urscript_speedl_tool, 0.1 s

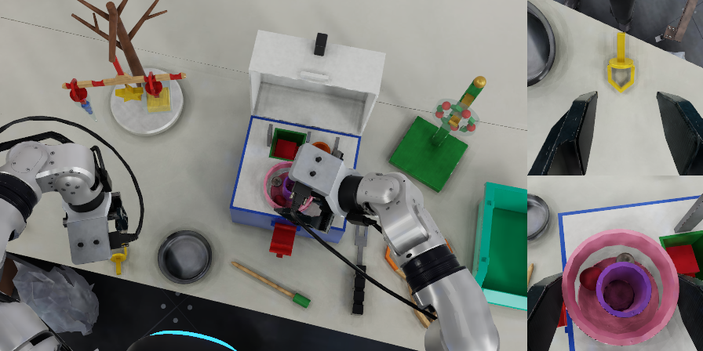R 40 834 255, -70 65 29, 38 -1 93, 72. L -231 882 195, 5 95 -30, -99 0 -17, 43. Camera 946, 0 95 31, 100 0 0

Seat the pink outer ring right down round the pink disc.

speedl(in_tool([-0.014, 0.013, -0.010, 0.00, 0.00, 0.00]), a=5) # right
rq_move(158) # right
speedl(in_tool([0.000, 0.000, 0.000, 0.00, 0.00, 0.00]), a=5) # left
rq_move(117) # left
